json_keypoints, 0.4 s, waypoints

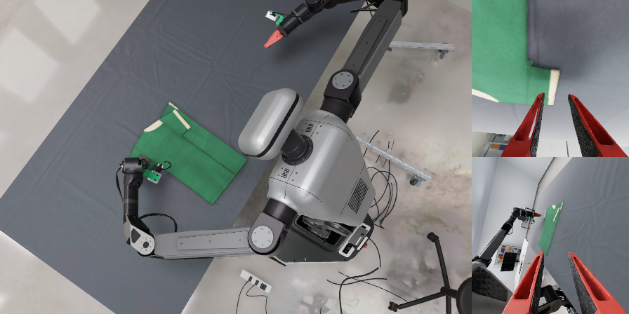R 320 -391 219, 40 84 -38, 24 -49 -84, 36. L 535 264 58, 21 0 -98, -7 100 -2, 36. Camera 104 248 1363, 9 -17 -98, -87 -49 0
{"right": {"points": [272.0, -491.2, 264.0, 313.2, -377.1, 242.3, 326.6, -404.6, 195.4]}, "left": {"points": [510.0, 264.2, 175.8, 532.9, 291.7, 58.0, 536.7, 236.1, 58.9]}}

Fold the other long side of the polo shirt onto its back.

{"right": {"points": [272.0, -490.9, 264.1, 313.3, -376.9, 242.3, 326.6, -404.4, 195.4]}, "left": {"points": [515.1, 263.5, 137.9, 539.0, 291.9, 20.3, 540.0, 235.5, 20.4]}}
